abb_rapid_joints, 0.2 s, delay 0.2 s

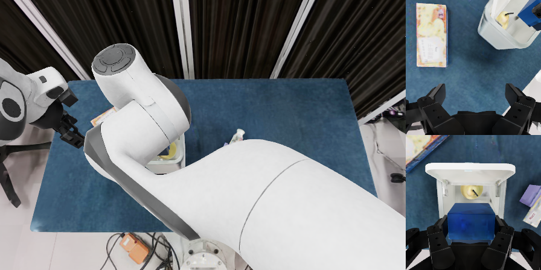R joints 27 12 17 -110 -4 121 -4, 440 157 247, 0 -1 -100, 8 -100 1, 62. L joints 9 -15 9 -137 -9 120 23, 434 358 271, 2 -18 -98, -72 -69 11, 85. Camera 204 10 864, 37 2 -93, 5 -100 0
T_ROB_R: MoveAbsJ [26.9,11.6,16.6,-110.2,-4.1,121.0,-4.0], vmax, fine, tool0;
T_ROB_R: g_MoveTo 61.6;
T_ROB_L: MoveAbsJ [8.6,-15.0,9.2,-137.1,-8.7,119.9,23.0], vmax, fine, tool0;
T_ROB_L: g_MoveTo 84.7;

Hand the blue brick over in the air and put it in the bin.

T_ROB_R: MoveAbsJ [27.1,15.4,16.5,-113.5,-5.7,128.0,-2.9], vmax, fine, tool0;
T_ROB_R: g_MoveTo 21.8;
T_ROB_L: g_MoveTo 84.8;
